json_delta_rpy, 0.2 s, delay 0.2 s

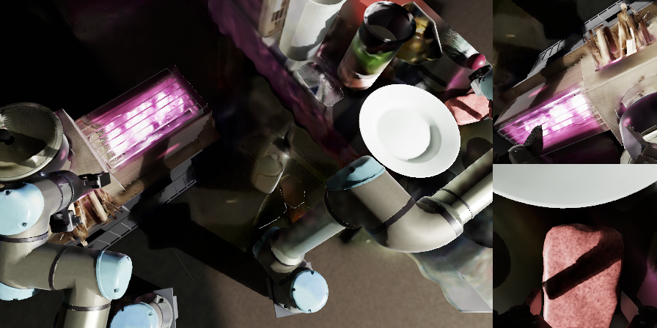R 424 -809 449, 2 -20 -98, 99 12 0, 87. L 372 300 425, 46 -1 -89, 3 100 0, 87. Camera 73 1 1214, 33 -13 -94, -17 -98 8

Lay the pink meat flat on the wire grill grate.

{"right": {"position": {"x": 0.0, "y": -0.3, "z": 1.2}, "grip": 0.99}}
